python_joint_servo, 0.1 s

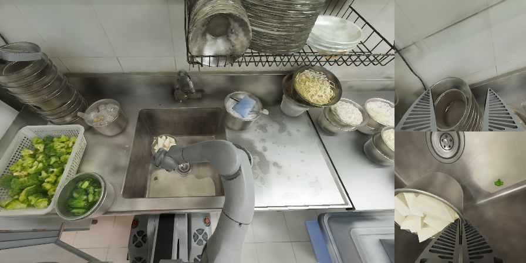R joints 72 -19 -137 -116 -58 15 24, 513 68 -183, 42 35 -84, -81 55 -17, 3. L joints -127 29 156 -66 -114 60 -14, 629 403 458, 86 15 -49, -6 -92 -38, 118. Camera 133 -171 755, 51 -2 -86, -2 -100 1
right.servo_j([1.259, -0.328, -2.384, -2.032, -1.007, 0.270, 0.421])
right.gripper.move(0.003)
left.servo_j([-2.219, 0.499, 2.722, -1.153, -1.991, 1.053, -0.245])
left.gripper.move(0.118)

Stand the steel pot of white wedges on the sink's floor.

right.servo_j([1.217, -0.335, -2.454, -2.097, -1.098, 0.178, 0.384])
right.gripper.move(0.000)
left.gripper.move(0.120)
